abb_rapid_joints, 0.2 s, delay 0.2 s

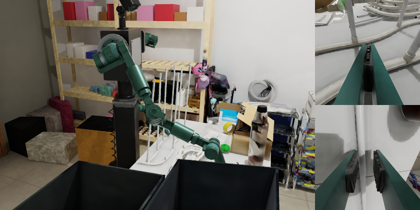R joints -65 54 82 -38 41 48 -94, 634 -564 27, 36 -4 -93, 92 -11 37, 20. L joints 101 115 -75 -49 8 -23 22, 262 51 35, 71 -60 -36, -64 -77 0, 0. Torso joints 13. Base. Head -15 58. Camera 435 -1515 821, -15 93 -34, 99 16 0
T_ROB_R: MoveAbsJ [-64.6,54.3,81.8,-38.0,41.1,47.5,-93.6], vmax, fine, tool0;
T_ROB_R: g_MoveTo 20.3;
T_ROB_L: MoveAbsJ [101.4,114.8,-75.3,-48.5,7.5,-22.8,21.8], vmax, fine, tool0;
T_ROB_L: g_MoveTo 0.0;
Set_torso [12.9];
Set_base [0.0,0.0,0.0];
Set_head [-14.9,58.0];

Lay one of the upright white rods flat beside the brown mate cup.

T_ROB_R: MoveAbsJ [-66.8,51.5,82.3,-44.6,45.1,52.7,-92.5], vmax, fine, tool0;
T_ROB_L: MoveAbsJ [102.1,115.3,-75.9,-50.5,7.8,-19.2,22.2], vmax, fine, tool0;
Set_head [-14.8,57.9];
